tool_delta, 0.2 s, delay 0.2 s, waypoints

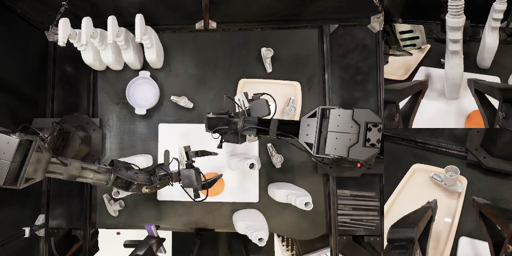R 198 764 96, 87 47 18, 26 -11 -96, 47. L 26 720 -64, 90 39 18, 19 1 -98, 57. Camera 856, -7 100 7, 100 7 0

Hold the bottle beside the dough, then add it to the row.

R492499527496516508501 L492506509500500499501
